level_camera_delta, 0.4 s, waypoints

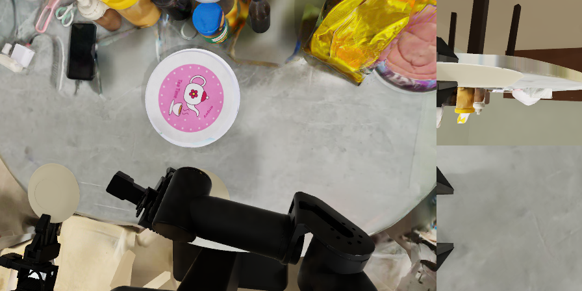R -287 699 -126, -33 92 21, 54 0 84, 56. L -668 700 -255, 11 17 98, 2 -99 17, 21. Camera 712, -19 98 -4, 98 19 0

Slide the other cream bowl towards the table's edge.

R505502497500500500499 L502450510500501502479
